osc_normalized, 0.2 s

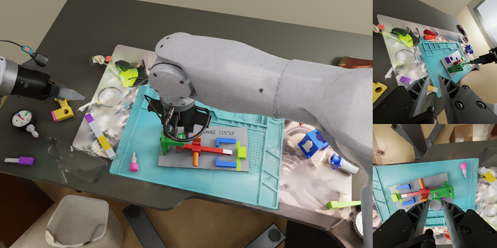R 409 108 142, 1 2 -100, 15 99 2, 23. L 446 373 167, 27 -65 -71, -41 -75 52, 19. Camera 83 40 790, 47 7 -88, 16 -99 0

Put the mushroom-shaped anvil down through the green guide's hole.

[-0.001, 0.000, -0.021, 0.000, 0.000, 0.000, 1.00, 0.000, 0.000, 0.000, 0.000, 0.000, 0.000, 0.54]
